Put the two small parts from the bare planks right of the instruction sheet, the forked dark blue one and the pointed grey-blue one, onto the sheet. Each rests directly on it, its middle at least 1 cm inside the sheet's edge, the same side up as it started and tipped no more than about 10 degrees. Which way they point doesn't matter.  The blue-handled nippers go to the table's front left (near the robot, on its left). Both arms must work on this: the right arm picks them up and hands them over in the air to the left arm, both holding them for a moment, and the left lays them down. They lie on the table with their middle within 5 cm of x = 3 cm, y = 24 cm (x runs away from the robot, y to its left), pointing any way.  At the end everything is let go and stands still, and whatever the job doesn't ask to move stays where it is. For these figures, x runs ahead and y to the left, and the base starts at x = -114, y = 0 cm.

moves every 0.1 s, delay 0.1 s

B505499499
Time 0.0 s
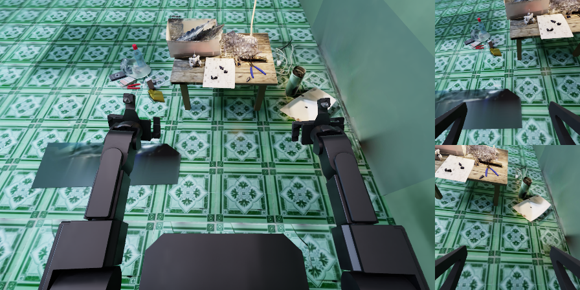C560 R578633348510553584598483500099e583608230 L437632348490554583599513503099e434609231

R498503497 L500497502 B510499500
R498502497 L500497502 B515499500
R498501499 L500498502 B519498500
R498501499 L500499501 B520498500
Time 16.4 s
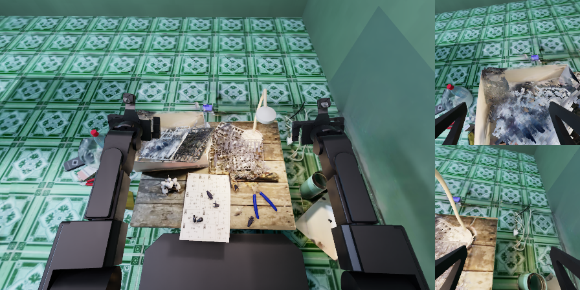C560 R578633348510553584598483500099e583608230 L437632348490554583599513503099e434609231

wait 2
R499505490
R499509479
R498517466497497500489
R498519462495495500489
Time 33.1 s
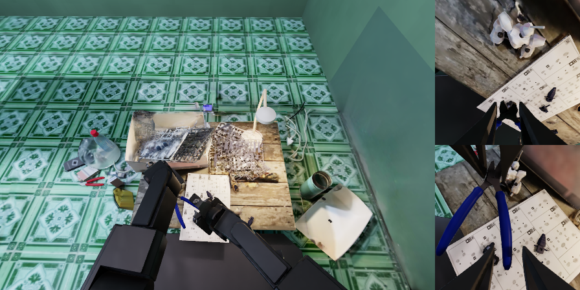C560 R487678288447572544559495581033e566612220 L461678297507600494572499569026e448611230

R517491490492514500500 L487500500
R512492492491516500500 L481500500500496500490
R510490495492516501500 L474500499499493500490e481498500
R506488498492517502500 L475500498499490499490e483498500
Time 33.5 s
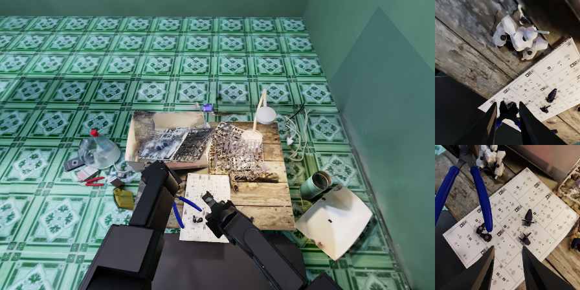C560 R498678284459580544574501567033e568611212 L459679296511599493569498572026e446611229

R505489497492517503500 L475499500500491501490
R507492497492516502500e491499487 L483499500500490499490
R509495496491516501500e492499491 L484500499500489498490
R509495497492515500500 L483500499499489498490
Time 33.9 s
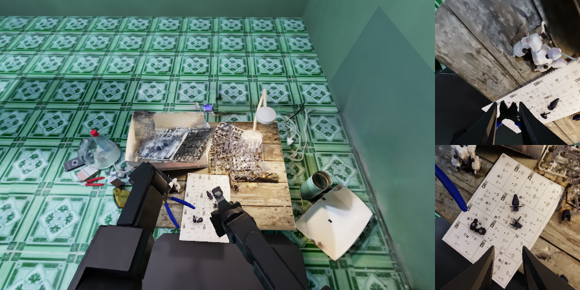C560 R503676284469585542587507550033e565611206 L452679296511599493560499580026e443611229

R508496495491516501500 L482501497499489499490
R507496496491517502506 L481502497499489499490
R508497497491517502506e490500496 L480503495498489499490e491499499
R509498498491517501505e493500500 L480505495498489499490
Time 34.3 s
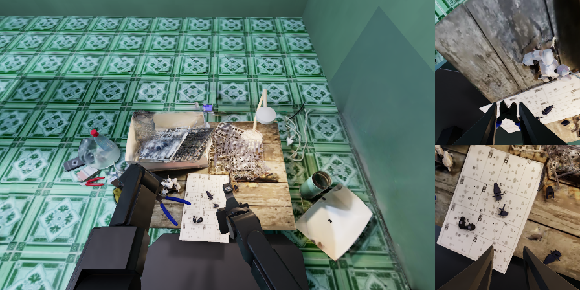C560 R511676283481592535597511523037e561610203 L446680294516598494545498589026e442611228

R510499499492514499500 L478504496499490500490
R508499499492515501500 L481505495499489498490
R507499500492517502500 L483506494498489498490
R508500500492516501505e493501507 L482508494498489499490
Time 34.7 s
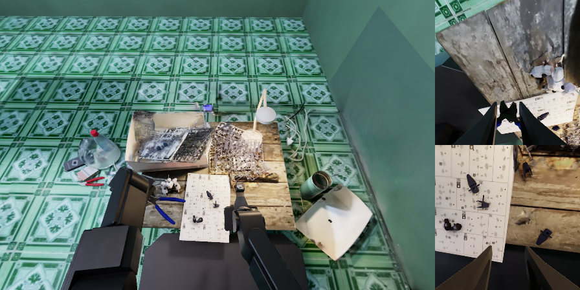C560 R517678281490596527599510504039e559610203 L441681293519598495534498594026e441611227

R508502500491516501505e497502511 L483508495499489499490
R509502503492514499505 L485508495498489498490
R510505501492515499500 L487510494498489498490
R510508497491516500500 L488512495499489498490
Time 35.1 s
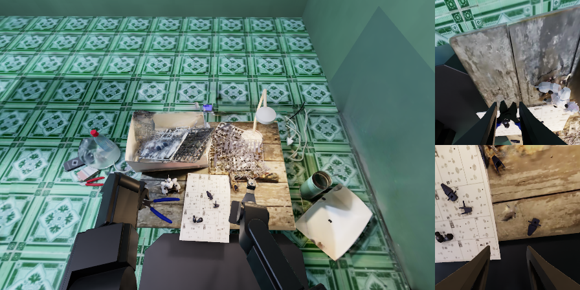C560 R524679281496598518598507479043e557611207 L435685291521598497520499598026e441611228

R506508498490516501500e497502517 L489513494498489497490
R506508501490516500500e500503522 L490521494498494498490
R508507504492511498500 L490525496
R506507500495508499500 L493518494
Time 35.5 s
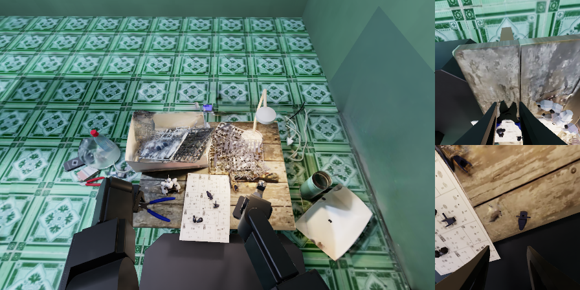C560 R528681281500600505590502456044e555612212 L431691290523597499510499600026e442610229

R505511496497505500500 L492514493
R505514495498502501500e511501508 L492511497
R506513497498502501500e514501510 L494510499
R511510502 L495508499
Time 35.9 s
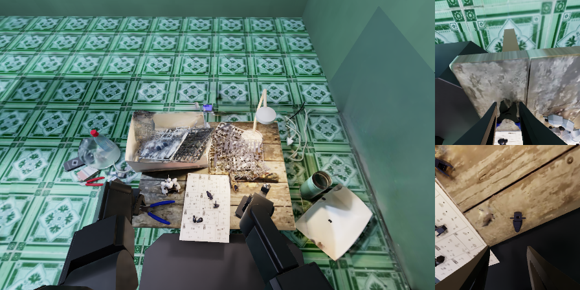C560 R530686280499600501587502450044e556612214 L430697288523597498509500600026e441610232

R508508501 L495506498
R502508498 L495505499
R502508498 L495504500
R502509499e508500508 L495504501
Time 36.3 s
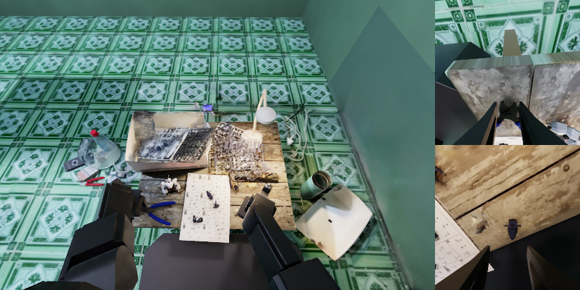C560 R532688280500600501587500451044e559612217 L430699288524597497509501600026e440610233

R502509499e509500510 L494504500
R505506501 L494503500
R501504499 L495501500
R498502498 L495500500
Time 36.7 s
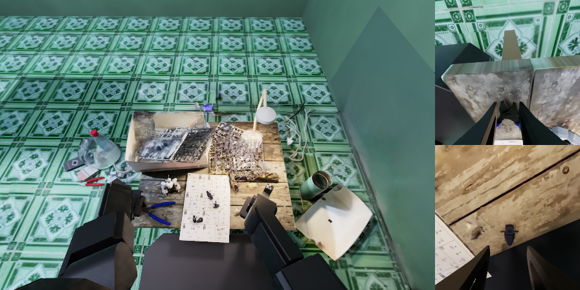C560 R534691280500600500586500450044e561612219 L429701288524597497509501600026e440610234

R498501499 L495500500
R497500500 L495500500
R497500499 L495500500
R498500500 L496499501
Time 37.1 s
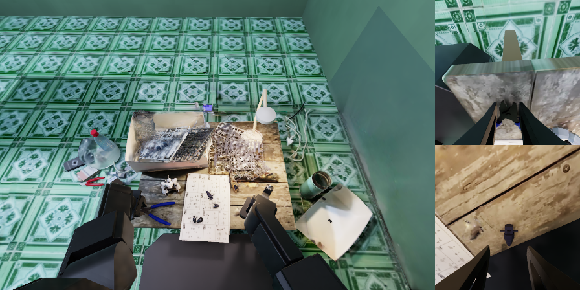C560 R534691280500600500586500450044e561612219 L429701288524597497509501600026e440609234

hold
hold
hold
L500500500500500500517
L500500500500500500517
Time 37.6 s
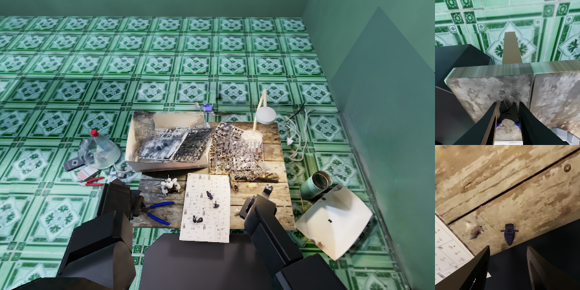C560 R534691280500600500587500450044e561612219 L428700288523597497509501600026e439609235

L500500500500500500515
hold
hold
hold
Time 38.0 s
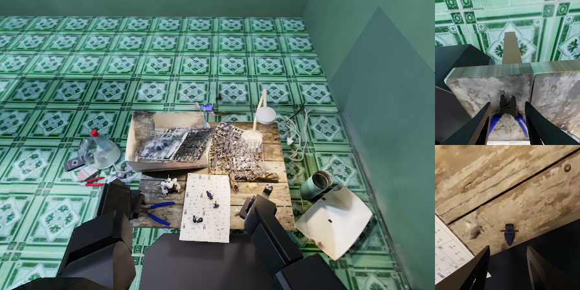C560 R534691280500600500587500450044e561612219 L428700288523597497509501600040e439609234

hold
R500509500 L499488500
R501519500 L499476500
R503519497 L493471505503501503500
R503513496 L496477500502502502500
R498508497e502500507 L497483497
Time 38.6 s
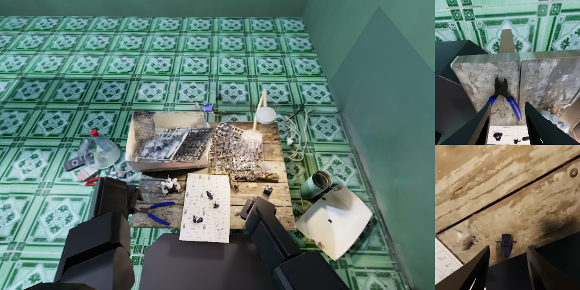C560 R536697280501600501587499451044e561612221 L428691290526597498506500600040e439610232

R497505500e503500508 L495486498501502502500
R501504502 L493487498501502503500
R503503500 L494492496
R503504498 L497494496
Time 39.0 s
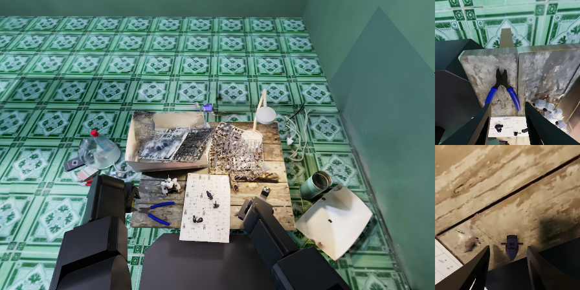C560 R533699280500600500587501450044e561612223 L426686290525597499507499600040e438610230

R503504499 L497494496
R503504499 L496493495
R502503500e505500507 L495493495
R501503500e506500507 L495493496
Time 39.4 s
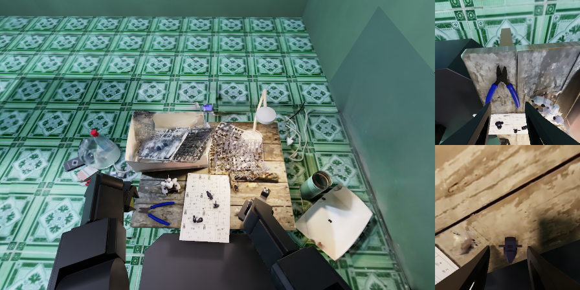C560 R533700280499600500586501450044e561612224 L426684290525597499507499600040e437610229

R506501502 L496496496
R508501500 L497499496
R506501499 L499500495
R506501499 L500501495
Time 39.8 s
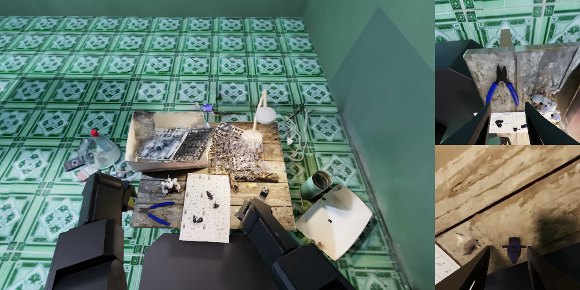C560 R533700280499600500587501450044e562612225 L425682291525597499507499600040e437610228

R505501499 L499501495
R503501499 L499500495
L500500496
hold
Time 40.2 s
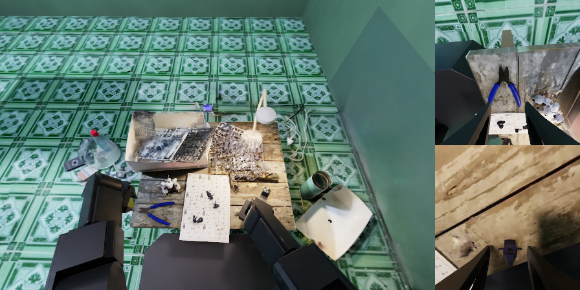C560 R534701280500600500587500450044e563612225 L425683289524597499508499600040e437610228

hold
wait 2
R500502500
R500503500
R500503499499500500460
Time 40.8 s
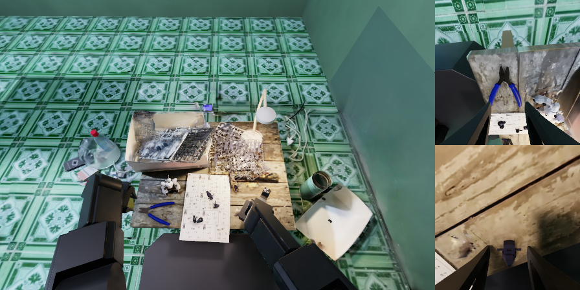C560 R534701280500600500587500450044e563612225 L425683289524597499508499600040e437610227

R499501501499500500460
R498499503500500500471
R498499503500500500475
R498499503500500500475
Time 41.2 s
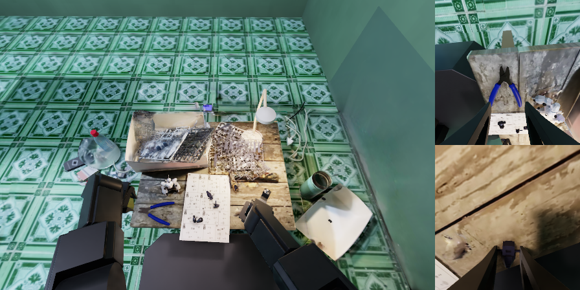C560 R534702279501600499587499450026e563612225 L425683289524597499509499600040e437610227

R498499503501500500475
R495490504
R492481504
R484477506501491502490
R479479508502483502490
R481485506502481500490
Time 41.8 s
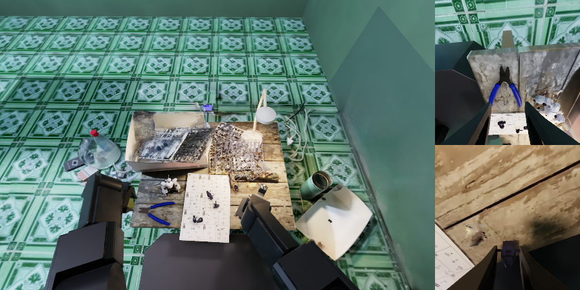C560 R530696281500600499590499457026e563612226 L425683289524597499509499600040e437610227

R480487505501481500490
R477489507501481500490e505498520
R476490512503481500490e503497523
R476494510502481500490
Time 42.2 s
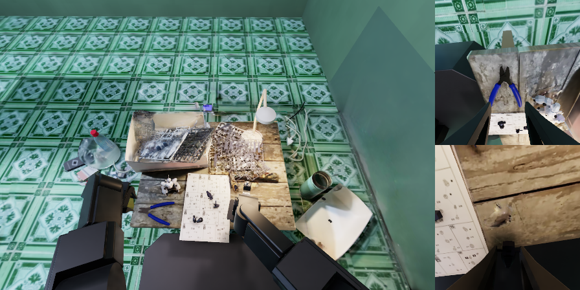C560 R522692281501600499598499483026e565612231 L425683289524597499509499600040e437610227

R477498505500481500490
R477504503500481499490
R477505504500482499490
R485504501499490499490
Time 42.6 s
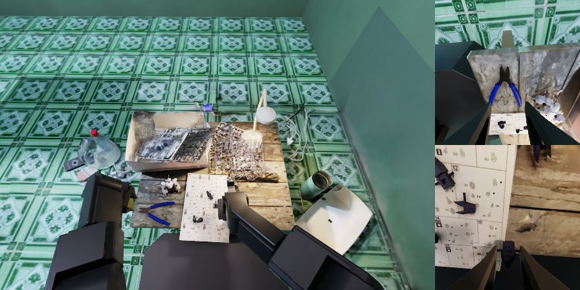C560 R514692284501600500599499510026e564610239 L425683289524597499509499600040e437610227

R484505501500496500490
R483508500
R484510499
R485507500
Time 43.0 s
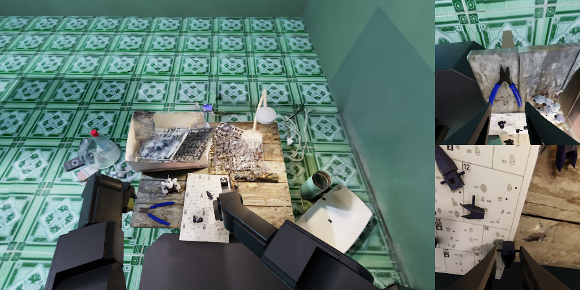C560 R511695285503600500599497517026e561610243 L425683289524597499509499600040e437610227

R488505500499499501490
R491505500
R492505500
R491506499
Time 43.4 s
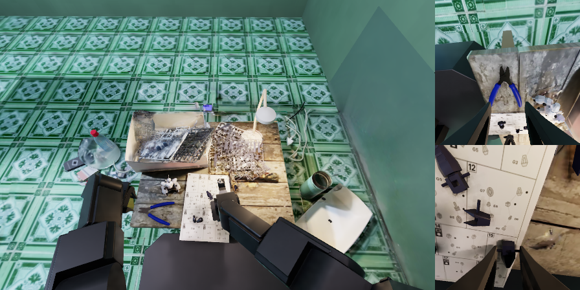C560 R509699285503600500598497519026e558609245 L425683289524597499509499600040e437610227

R490505499e493498508
R491501500e496498507
R494498503
R494498500
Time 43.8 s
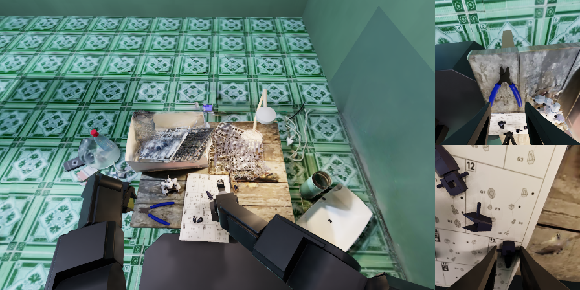C560 R508701285502600499598498518026e556609247 L425683289524597499509499600040e437610227

R494498499
R494498499
R494498499
R494498499
R494499499
R495499499
R497499499
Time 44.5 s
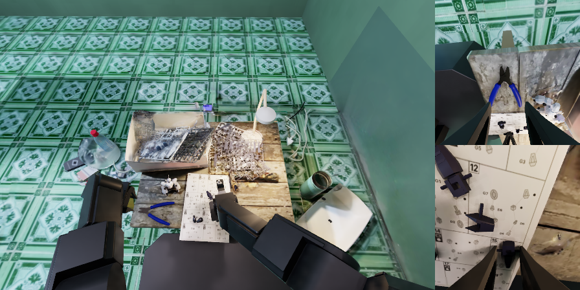C560 R507700285501600499598499518026e556609247 L425683289524597499509499600040e437610227

hold
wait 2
R501501500500500500514
R501500500500500500514
R501500500500500500512
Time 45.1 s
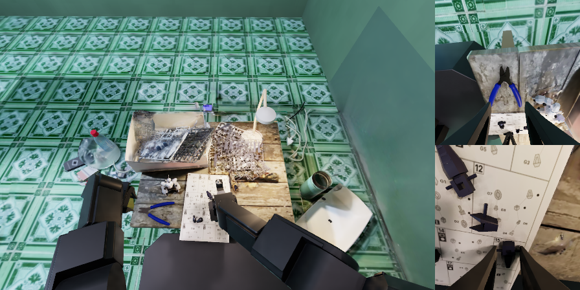C560 R507700285501600499598499518031e556609247 L425683289524597499509499600040e437610227

hold
hold
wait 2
R502491502501500500500
R503482502502500501500
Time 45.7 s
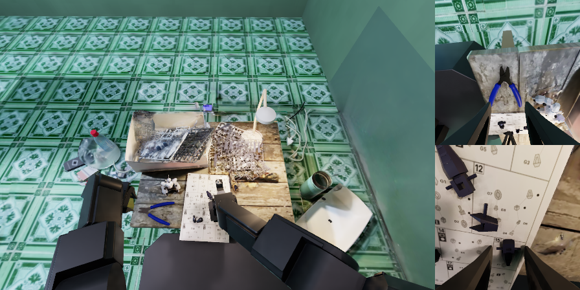C560 R507700285502600499598499518038e557609246 L425683289524597499509499600040e437610227

R506474509510498503500
R516475507515498503500
R520479507516497504500
R520480512516497505500
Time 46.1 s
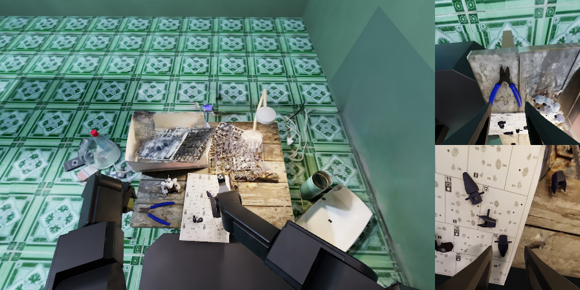C560 R510689290497598517598499520038e566610241 L425683289524597499509499600040e437610227

R522484519517497504500
R525488520517497504500
R526498518515498503500
R526504518513499502500
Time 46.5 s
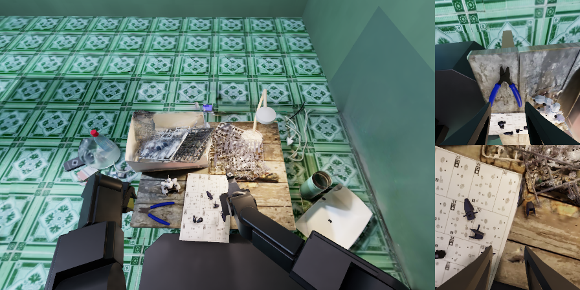C560 R516683299488590542596500527038e576609237 L425683289524597499509499600040e437610227

R520507512507500501500
R516512508503500499500
R515514509502501499500
R514515508501501499500
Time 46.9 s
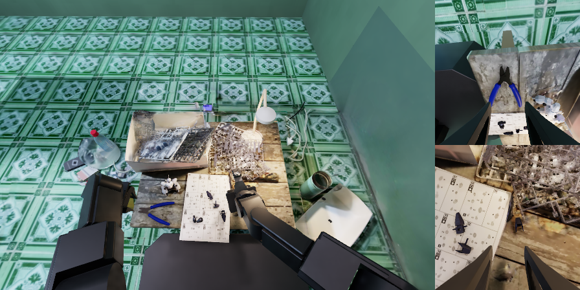C560 R519686302485586549596501528038e579609237 L425683289524597499509499600040e437610227

R512511509502501499500
R508506509
R506507507
R505507507
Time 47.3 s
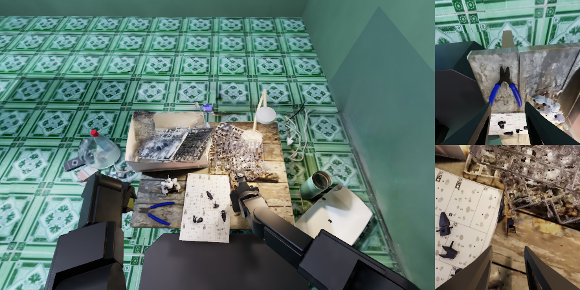C560 R522689304486585551596499529038e579608238 L425683289524597499509499600040e437610227

R504508507
R500507507
R498505505
R498502504
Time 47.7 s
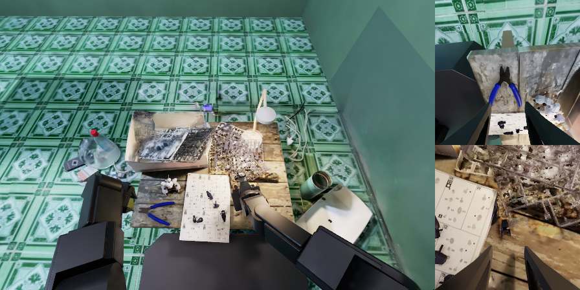C560 R524691305486585551596498529038e578608239 L425683289524597499509499600040e437610227

R499500503
R499500503
R499500503
R499500502
hold
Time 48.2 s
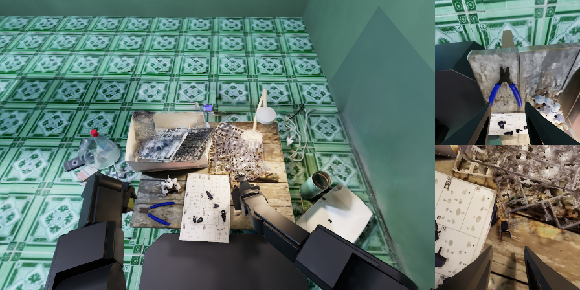C560 R523692306487585551596498528038e577608240 L425683289524597499509499600040e437610227

hold
hold
R498505502505501502500
R496510505511501503500
R497516501510502502500
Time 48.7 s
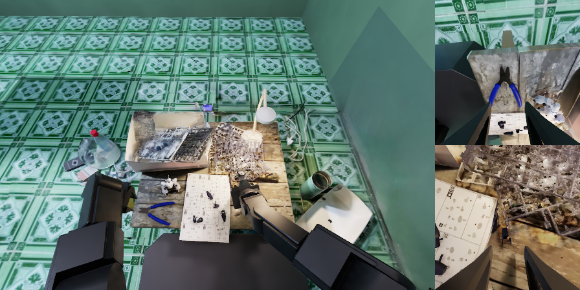C560 R522692309484579560596499527038e575609240 L425683289524597499509499600040e437610227

R499518498507502502500
R502515497504501501500
R504511499502501499500
R503507503502501499500
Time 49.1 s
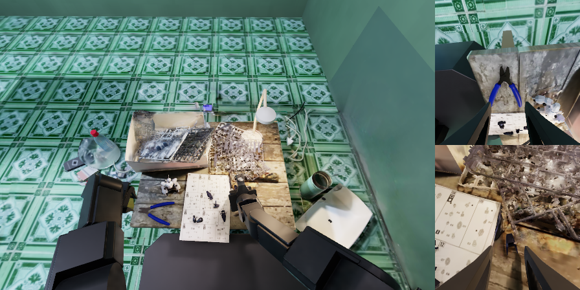C560 R521696309483573566597500526038e571610240 L425683289524597499509499600040e437610227

R499506505502501500500
R499506504
R500507502
R501507503
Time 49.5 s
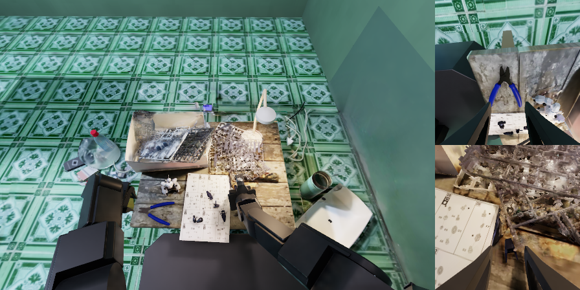C560 R520698311483571568597499525038e568609242 L425683289524597499509499600040e437610227

R501504502
R501502501
hold
R501501499
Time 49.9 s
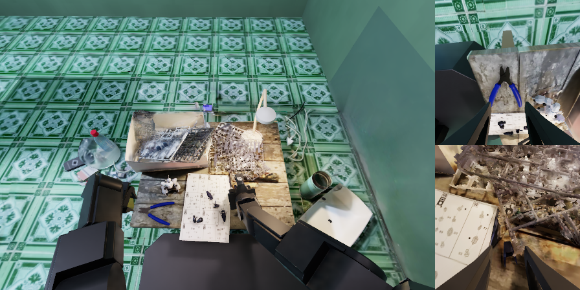C560 R520699312483571568597499525038e567609244 L425683289524597499509499600040e437610227

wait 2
R500500500501500501462
R501500500501500501462
R502501499500500499477
R501501499500500499488
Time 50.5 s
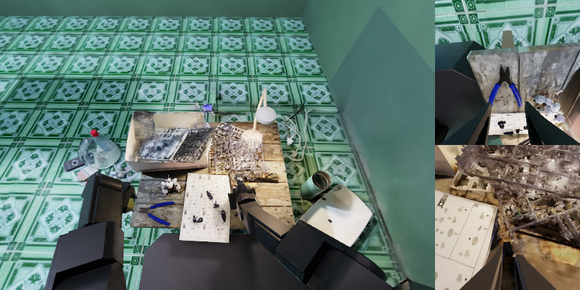C560 R520699312483570569597499524014e567609244 L425683289524597499509499600040e437610227

R500501499500499500488
R500501498500499500488
R501494493
R501488487500497500490
